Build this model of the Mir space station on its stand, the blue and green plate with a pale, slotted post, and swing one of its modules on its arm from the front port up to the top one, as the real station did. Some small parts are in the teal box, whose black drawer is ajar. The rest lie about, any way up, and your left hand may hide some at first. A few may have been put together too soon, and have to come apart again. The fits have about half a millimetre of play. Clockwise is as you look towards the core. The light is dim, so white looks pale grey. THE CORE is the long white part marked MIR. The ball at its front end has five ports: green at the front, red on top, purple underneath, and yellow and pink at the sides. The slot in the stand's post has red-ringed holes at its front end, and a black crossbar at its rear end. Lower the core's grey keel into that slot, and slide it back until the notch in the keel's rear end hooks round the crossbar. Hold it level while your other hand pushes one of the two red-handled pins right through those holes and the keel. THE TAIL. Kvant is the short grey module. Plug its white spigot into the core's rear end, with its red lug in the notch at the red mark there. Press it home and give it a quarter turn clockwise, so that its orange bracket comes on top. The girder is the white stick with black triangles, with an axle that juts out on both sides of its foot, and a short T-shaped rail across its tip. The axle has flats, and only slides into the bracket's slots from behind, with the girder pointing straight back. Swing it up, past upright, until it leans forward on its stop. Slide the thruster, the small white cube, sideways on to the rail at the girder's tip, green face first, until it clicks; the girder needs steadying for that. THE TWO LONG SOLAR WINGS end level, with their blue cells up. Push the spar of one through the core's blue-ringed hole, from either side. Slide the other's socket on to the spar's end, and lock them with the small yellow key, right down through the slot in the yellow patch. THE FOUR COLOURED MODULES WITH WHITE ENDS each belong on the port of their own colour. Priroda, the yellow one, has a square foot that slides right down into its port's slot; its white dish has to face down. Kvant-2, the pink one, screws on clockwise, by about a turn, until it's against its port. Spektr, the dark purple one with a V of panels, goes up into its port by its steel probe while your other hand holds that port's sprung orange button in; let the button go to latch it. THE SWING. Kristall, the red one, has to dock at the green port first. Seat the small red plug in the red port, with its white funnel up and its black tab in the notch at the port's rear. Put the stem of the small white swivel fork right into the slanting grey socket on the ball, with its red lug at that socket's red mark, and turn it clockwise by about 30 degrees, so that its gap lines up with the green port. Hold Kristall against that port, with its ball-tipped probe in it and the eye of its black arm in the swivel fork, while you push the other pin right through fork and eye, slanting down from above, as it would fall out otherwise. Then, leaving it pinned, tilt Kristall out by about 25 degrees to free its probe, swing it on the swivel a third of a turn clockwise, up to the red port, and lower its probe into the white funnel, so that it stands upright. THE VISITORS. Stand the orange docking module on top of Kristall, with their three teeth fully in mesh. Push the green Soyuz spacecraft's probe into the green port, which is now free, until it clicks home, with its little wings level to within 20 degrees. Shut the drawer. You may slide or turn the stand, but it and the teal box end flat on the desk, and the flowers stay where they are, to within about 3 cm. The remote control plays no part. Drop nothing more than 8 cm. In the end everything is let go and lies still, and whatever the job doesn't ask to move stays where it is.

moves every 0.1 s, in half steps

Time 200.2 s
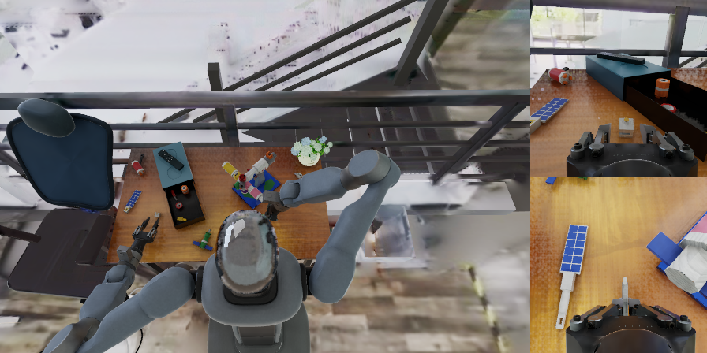C561 R499831378466594502505499600008e584693362 L374833380516532593599496485041e367746243

L506396497474512495500
L511382505472514495500
L510382503474514497500
L508386501472512499500
L506386503472512501500e498446504
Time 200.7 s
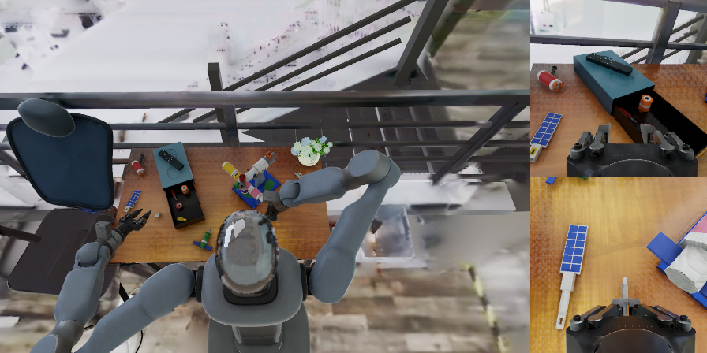C561 R499831378466594502505499600008e584693362 L375804378527556578596486477043e369727238

L505384505471512505500e490442517
L504390502469512506500
L505388505469512506500
L499388506471510507500e486364565
L500430532469506510500
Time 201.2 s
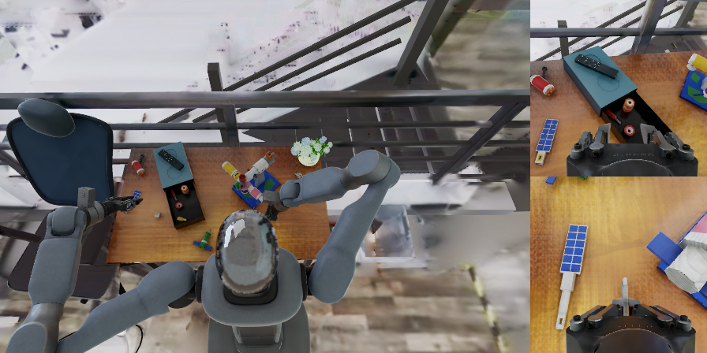C561 R499831378466594502505499600008e584693362 L376777379531575558595482473043e366708248

L502474553462504516500e508294656
L507528545462504518500e512340658
L507566529466504516500e512392642
L505584511470504515500e507442614
L498582498474500513500
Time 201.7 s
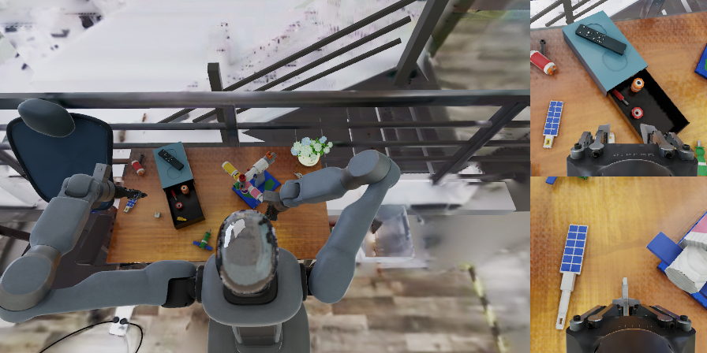C561 R499831378466594502505499600008e584693362 L376786385522591536596487475043e367679277

L498574500479498512500
L500576500479498512500e512476590
L500576498480496514500e517476595
L498574498480496516500
L500576496478496514500
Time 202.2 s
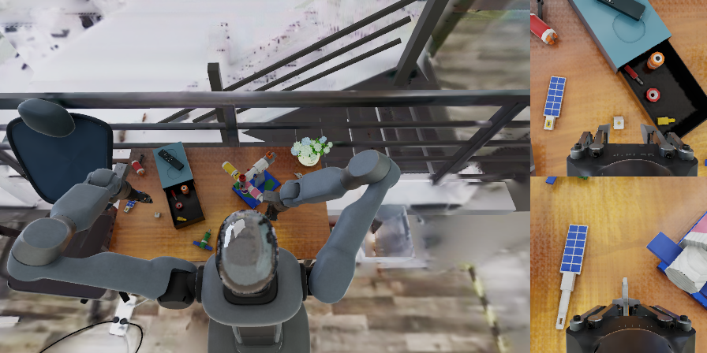C561 R499831378466594502505499600008e584693362 L376805385510598519598494481043e369676299

L500576500480496512500e524496602
L498572498482496512500e532496604
L498564498484496512500
L498548500487498511500
L500536500493500505500e533496562
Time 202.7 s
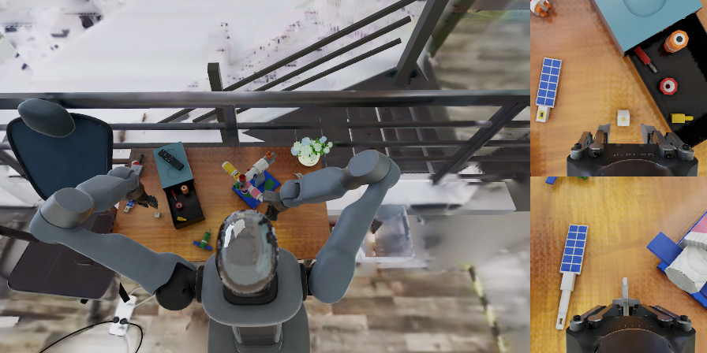C561 R499831378466594502505499600008e584693362 L376820385501600507599500485043e375677320

L500532502e538490557
L497530494496500502500
L497526494
L500518500e532494540
L502514502e545488548
